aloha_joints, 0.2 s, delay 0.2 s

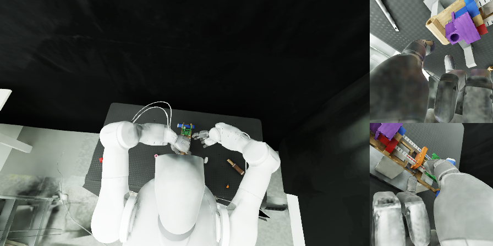R joints 112 -22 -59 77 41 3 -28, 470 -56 148, -12 92 -38, 1 38 92, 24, tips -42 -80 196, -38 -109 194, -21 -77 97, -3 -80 91, 17 -87 79. L joints 116 -9 -60 87 -102 -35 20, 363 4 146, -2 -5 -100, 9 -99 5, 27, tips -44 83 194, -42 116 194, -20 80 100, 0 82 92, 19 85 84. Camera 52 -12 1242, 43 2 -90, 10 -99 2
[2.020, -0.162, -1.052, 1.522, -1.775, -0.613, 0.355, 0.27, -0.044, 0.083, 0.194, -0.042, 0.116, 0.194, -0.020, 0.080, 0.100, 0.000, 0.082, 0.092, 0.019, 0.085, 0.084, 1.954, -0.389, -1.025, 1.344, 0.718, 0.044, -0.494, 0.25, -0.042, -0.080, 0.196, -0.038, -0.109, 0.194, -0.021, -0.077, 0.097, -0.003, -0.080, 0.091, 0.017, -0.087, 0.079]

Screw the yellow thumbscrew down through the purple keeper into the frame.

[2.066, -0.177, -1.053, 1.591, -1.783, -0.600, 0.325, 0.29, -0.044, 0.083, 0.194, -0.042, 0.115, 0.194, -0.020, 0.080, 0.100, 0.000, 0.082, 0.092, 0.019, 0.085, 0.084, 1.953, -0.270, -1.169, 1.234, 0.325, 0.247, -0.226, 0.27, -0.042, -0.080, 0.196, -0.038, -0.109, 0.194, -0.021, -0.077, 0.097, -0.003, -0.080, 0.091, 0.017, -0.087, 0.079]
